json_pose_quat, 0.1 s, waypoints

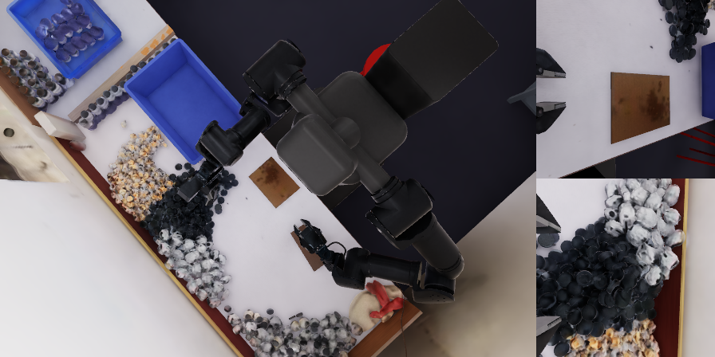R 409 -177 158, 62 11 -78, 14 -99 -3, 86. L 206 164 56, -2 -67 -74, -100 3 0, 26. Camera 220 -10 1418, -3 -4 -100, -75 67 0
{"right": {"position": [0.409, -0.177, 0.158], "rotation": [0.036, -0.941, -0.060, -0.330], "gripper": 0.086}, "left": {"position": [0.206, 0.164, 0.056], "rotation": [0.258, 0.649, -0.670, 0.251], "gripper": 0.026}}

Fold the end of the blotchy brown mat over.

{"right": {"position": [0.394, -0.164, 0.148], "rotation": [0.044, -0.934, -0.072, -0.348], "gripper": 0.080}, "left": {"position": [0.203, 0.146, 0.056], "rotation": [0.263, 0.647, -0.668, 0.257], "gripper": 0.020}}
